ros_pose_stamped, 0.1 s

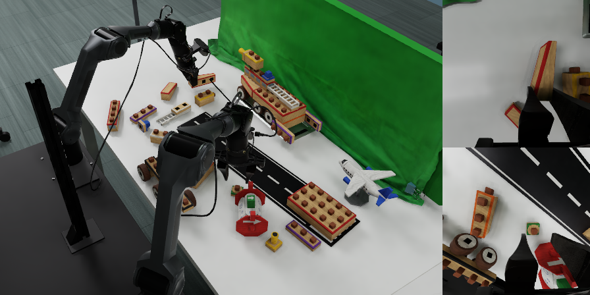R 344 -96 64, 3 3 -100, 71 -71 0, 51. L 495 405 43, 24 -4 -97, -9 -100 2, 31. Camera -192 -832 994, 41 62 -67, 84 -55 0
right_pose: {position: {x: 0.3440, y: -0.0956, z: 0.0635}, orientation: {x: -0.923, y: -0.384, z: -0.020, w: 0.009}}
right_gripper: {position: 0.0514}
left_pose: {position: {x: 0.4954, y: 0.4046, z: 0.0429}, orientation: {x: 0.992, y: -0.042, z: 0.121, w: 0.015}}
left_gripper: {position: 0.0315}

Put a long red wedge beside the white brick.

right_pose: {position: {x: 0.3438, y: -0.0957, z: 0.0633}, orientation: {x: -0.923, y: -0.384, z: -0.020, w: 0.009}}
right_gripper: {position: 0.0516}
left_pose: {position: {x: 0.4978, y: 0.4066, z: 0.0460}, orientation: {x: 0.991, y: -0.042, z: 0.130, w: 0.010}}
left_gripper: {position: 0.0000}
